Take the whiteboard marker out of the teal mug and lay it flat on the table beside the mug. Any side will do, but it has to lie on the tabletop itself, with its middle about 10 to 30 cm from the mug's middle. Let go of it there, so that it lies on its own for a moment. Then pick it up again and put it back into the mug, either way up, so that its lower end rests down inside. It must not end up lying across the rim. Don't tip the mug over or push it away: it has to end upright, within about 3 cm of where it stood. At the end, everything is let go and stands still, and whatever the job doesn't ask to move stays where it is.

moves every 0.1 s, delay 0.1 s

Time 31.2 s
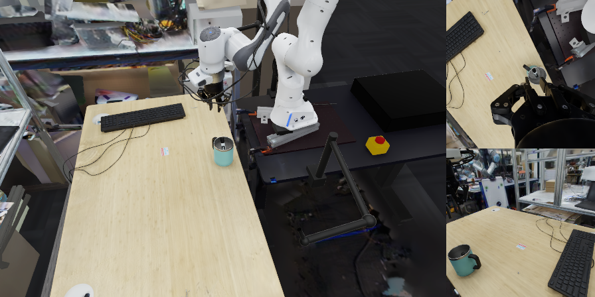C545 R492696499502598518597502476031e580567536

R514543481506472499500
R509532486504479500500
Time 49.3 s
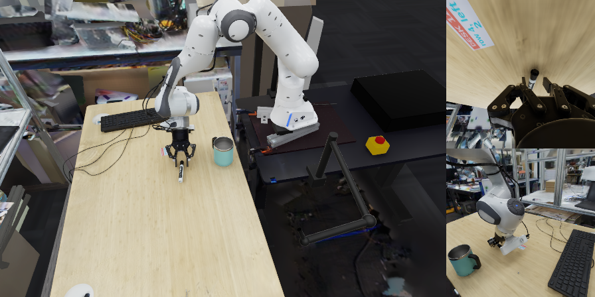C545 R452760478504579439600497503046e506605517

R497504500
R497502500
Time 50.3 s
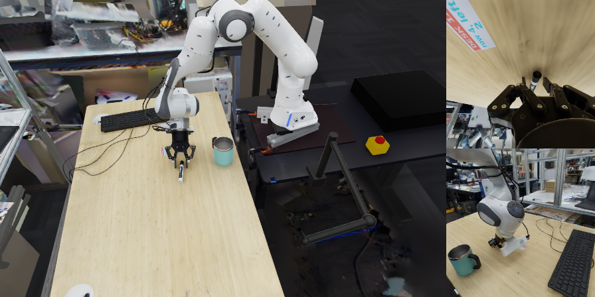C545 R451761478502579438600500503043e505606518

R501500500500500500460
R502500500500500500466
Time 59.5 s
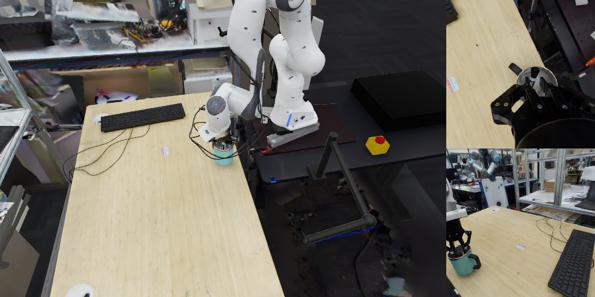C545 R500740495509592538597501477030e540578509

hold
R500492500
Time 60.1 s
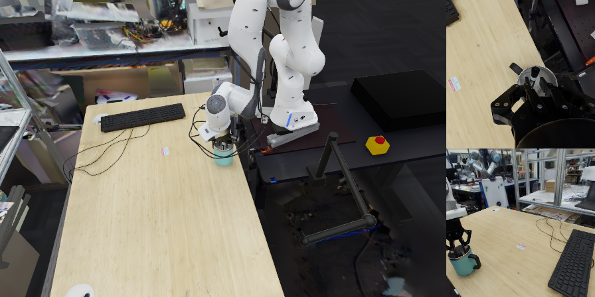C545 R499737494507592538597502476030e542576510

R502434490
R503434490500498498540
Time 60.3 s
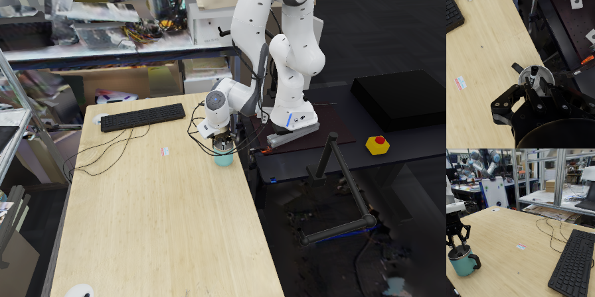C545 R499732493507592538597502475030e546574513

R503439491500498497540
R504451493500499497540
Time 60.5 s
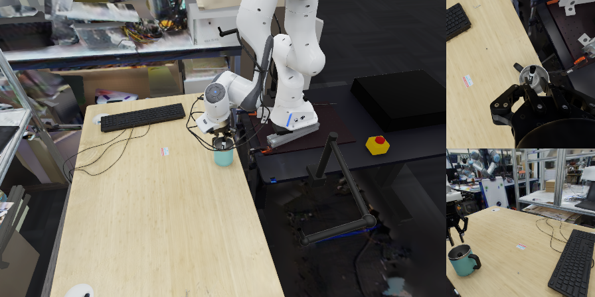C545 R498721491506592538597503476042e553571518

R505462494500499497540
R505476496500499496537
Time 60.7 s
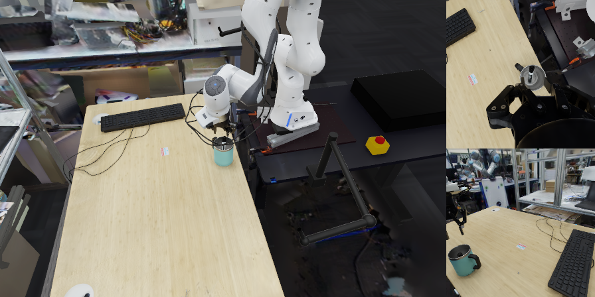C545 R498715490506593537597504476059e557569520

R506485498501499496529
R506490498501499496520
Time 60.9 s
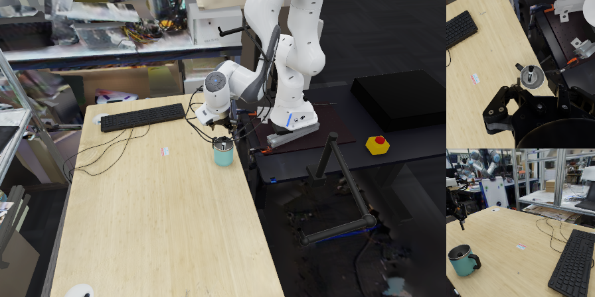C545 R498714490506593537597504476072e559569521

R505493498501499496511
R505493498501499496500
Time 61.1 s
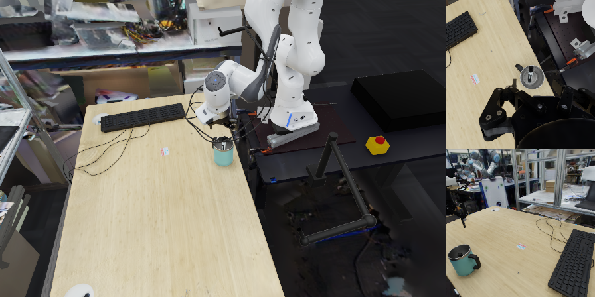C545 R498713490506593537597504476088e559569522

R505493498501499496500
R503493498500499497500
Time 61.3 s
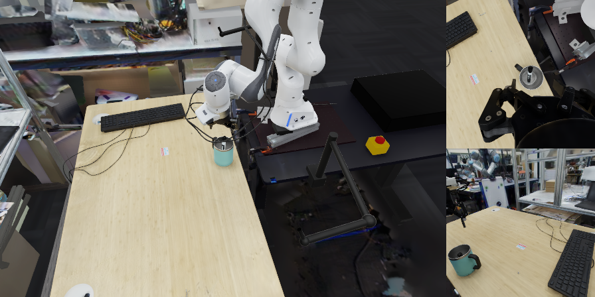C545 R499713490507592538597502476088e559569522

R501495498
R500496500
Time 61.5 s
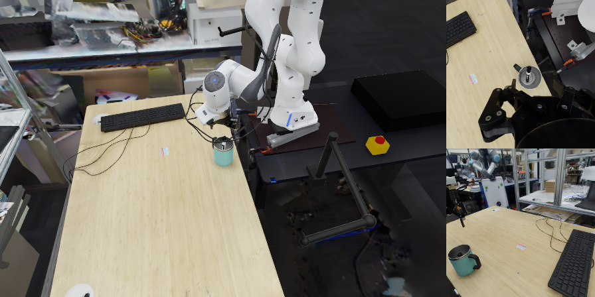C545 R499712489508592538597501476088e559569522

R500498501
hold
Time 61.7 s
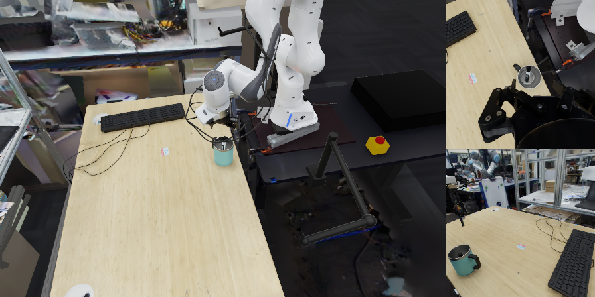C545 R499711489509592538597500477088e560569522

hold
hold
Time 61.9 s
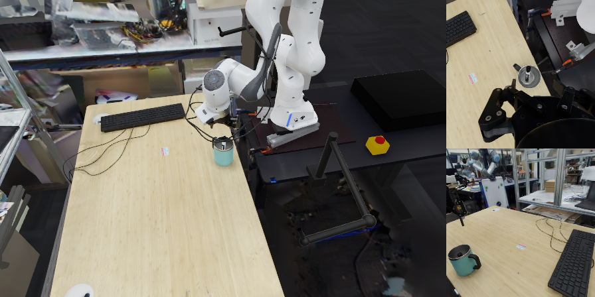C545 R499711489509592538597500477088e560569522

hold
hold
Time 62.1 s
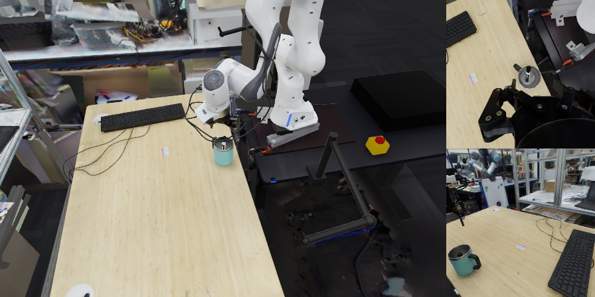C545 R499711489509592538597500477088e560569522

hold
hold
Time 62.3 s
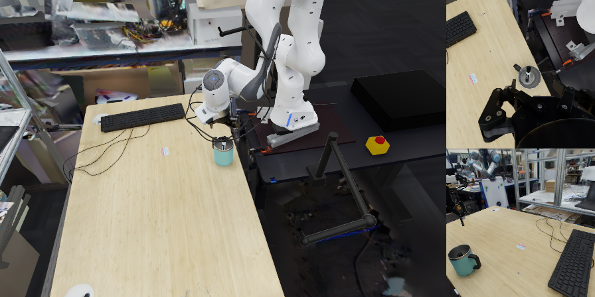C545 R499711489509592538597500477088e560569522

hold
hold
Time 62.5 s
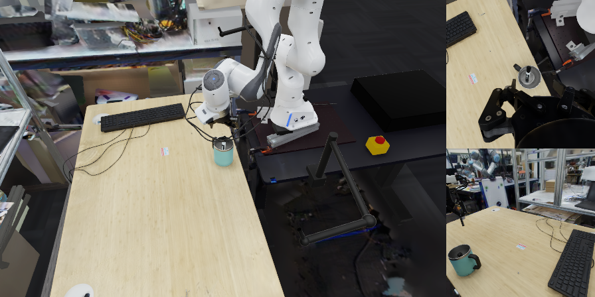C545 R499711489509592538597500477088e560569522

hold
hold
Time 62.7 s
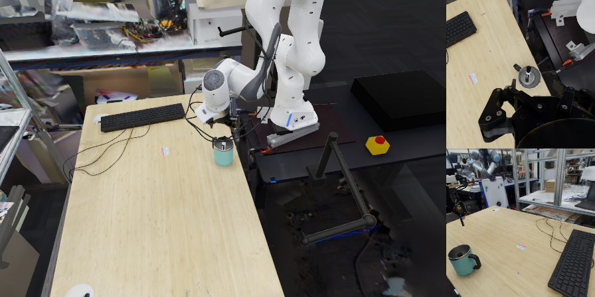C545 R499711489509592538597500477088e560569522

hold
hold
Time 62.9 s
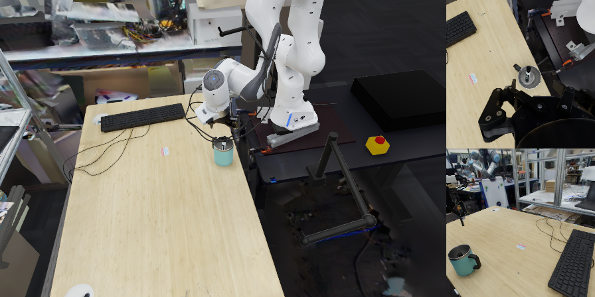C545 R499711489509592538597500477088e560569522

hold
hold
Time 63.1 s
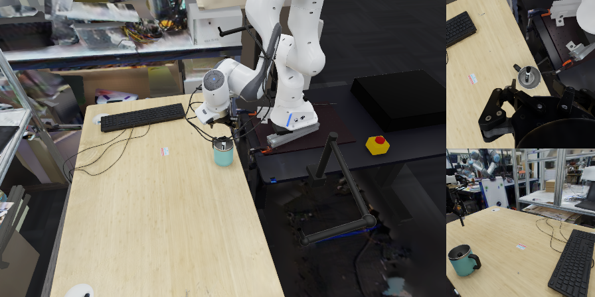C545 R499711489509592538597500477088e560569522

hold
hold
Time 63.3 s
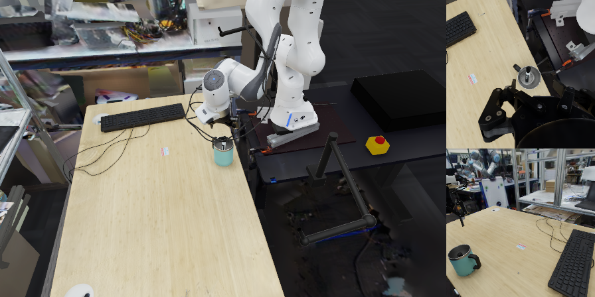C545 R499711489509592538597500477088e560569522

done
